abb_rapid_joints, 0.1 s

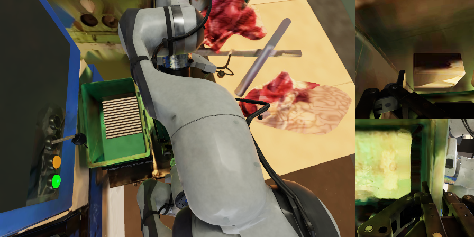R joints -12 35 -51 -84 24 67 -97, 341 -575 278, -31 54 -78, -39 68 62, 13. L joints -56 53 -6 -97 34 190 -20, 308 -522 31, 17 -62 -77, 96 26 0, 88. Camera 347 -365 857, -1 -30 -95, -96 -28 10
T_ROB_R: MoveAbsJ [-11.9,34.6,-51.1,-84.0,24.0,66.7,-96.6], vmax, fine, tool0;
T_ROB_R: g_MoveTo 12.6;
T_ROB_L: MoveAbsJ [-56.0,52.6,-6.0,-97.2,33.8,190.2,-20.2], vmax, fine, tool0;
T_ROB_L: g_MoveTo 88.4;

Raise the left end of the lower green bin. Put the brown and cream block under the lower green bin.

T_ROB_R: MoveAbsJ [-8.6,31.0,-52.4,-89.5,22.2,71.7,-95.9], vmax, fine, tool0;
T_ROB_R: g_MoveTo 0.0;
T_ROB_L: MoveAbsJ [-58.3,44.1,-1.5,-111.1,33.7,195.7,-21.0], vmax, fine, tool0;
